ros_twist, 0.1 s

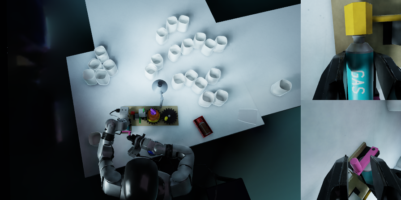R 225 101 49, 28 64 -71, 32 64 70, 26. L 334 126 38, 36 -3 -93, -5 -100 1, 34. Camera 77 -22 1150, 33 0 -94, -1 -100 0

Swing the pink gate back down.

right_twist: {linear: {x: -0.004, y: 0.001, z: -0.003}, angular: {x: 0.00, y: 0.00, z: 0.00}}
right_gripper: {position: 0.026}
left_twist: {linear: {x: 0.000, y: 0.000, z: 0.000}, angular: {x: 0.00, y: 0.00, z: 0.00}}
left_gripper: {position: 0.000}
